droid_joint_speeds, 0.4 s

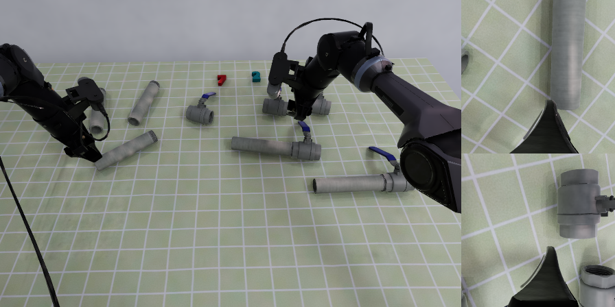R joints 15 144 -131 6 58 -62, 565 -114 71, 43 16 -89, 88 -27 38, 55. L joints 10 118 -97 -15 69 71, 433 336 79, 11 -17 -98, -82 -57 0, 53. Camera 32 38 551, 62 0 -78, -2 -100 -2

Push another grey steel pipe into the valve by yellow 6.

[0.00, 0.01, 0.00, 0.00, -0.01, 0.00, 0.46, -0.02, 0.00, 0.05, 0.00, -0.05, -0.01, 0.46]
